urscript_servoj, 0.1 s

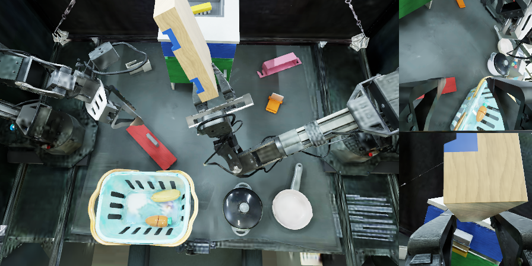R joints 18 19 12 -110 97 100, 66 4 323, 86 36 35, 24 -91 35, 36. L joints -6 -39 37 8 47 -55, -16 168 262, 2 -69 -72, -70 -52 48, 56. Camera -244 3 777, 34 2 -94, 3 -100 -1
servoj([0.3058, 0.3347, 0.2130, -1.9173, 1.6967, 1.7490]) # right
rq_move(111) # right
servoj([-0.1105, -0.6824, 0.6496, 0.1349, 0.8217, -0.9658]) # left
rq_move(33) # left

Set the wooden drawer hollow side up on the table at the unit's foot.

servoj([0.3594, 0.4641, 0.1035, -1.8798, 1.7951, 1.8788]) # right
rq_move(255) # right
servoj([-0.2272, -0.6799, 0.6593, 0.3795, 0.7319, -1.1649]) # left
rq_move(54) # left
